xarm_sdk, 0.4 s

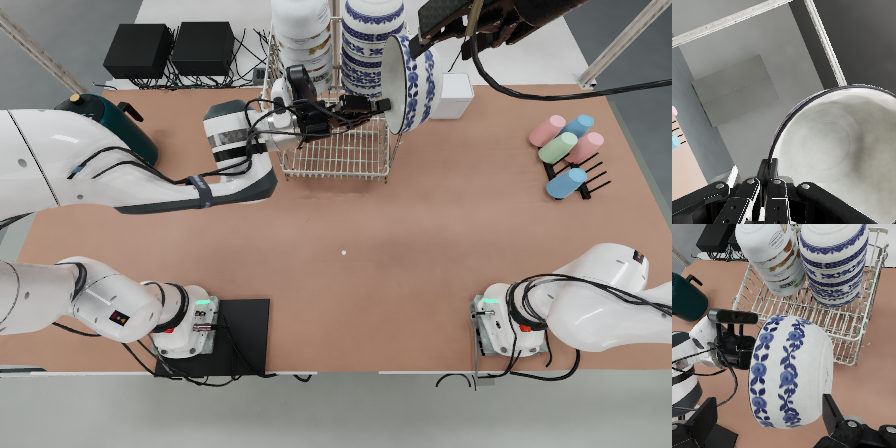R 281 -116 690, 38 41 -83, 33 -90 -30, 89. L 350 -74 531, 8 -98 19, -41 14 90, 5. Camera -55 18 936, 36 1 -93, -1 -100 -2
right.set_servo_cartesian([281.1, -115.6, 690.1, -160.2, -28.3, 10.3])
right.set_gripper_position(841)
left.set_servo_cartesian([350.1, -74.4, 531.0, 78.1, -22.8, 9.4])
left.set_gripper_position(44)

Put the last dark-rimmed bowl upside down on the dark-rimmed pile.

right.set_servo_cartesian([287.2, -114.3, 680.9, -160.4, -28.1, 10.4])
right.set_gripper_position(850)
left.set_servo_cartesian([349.3, -71.8, 532.6, 78.1, -22.9, 9.5])
left.set_gripper_position(0)
